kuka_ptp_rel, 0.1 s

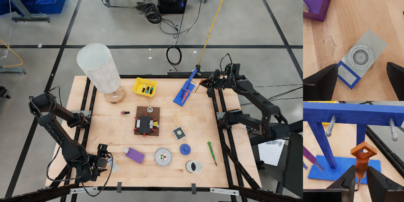R joints -78 57 30 -21 -40 -35, 227 -304 152, 37 73 -58, 89 -46 -1, 12. L joints -61 89 41 -21 -22 -45, -238 263 46, -11 -48 -87, -98 21 1, 56. Camera -253 6 932, 41 1 -91, 1 -100 -1

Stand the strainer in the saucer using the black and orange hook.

R: PTP_REL {A1 -0.16, A2 0.47, A3 -0.02, A4 0.75, A5 0.28, A6 0.40}
R: GRIP(0.0)
L: GRIP(55.0)
